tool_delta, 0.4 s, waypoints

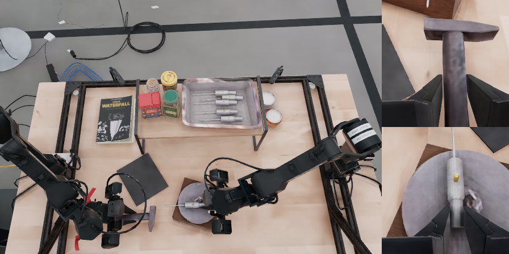R 42 976 182, -62 78 1, -2 -2 100, 12. L -184 995 146, 73 69 -1, 7 -9 -99, 22. Camera 1046, 0 91 42, 100 0 0

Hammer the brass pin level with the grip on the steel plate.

R500500500501499499488 L574502481463519438478
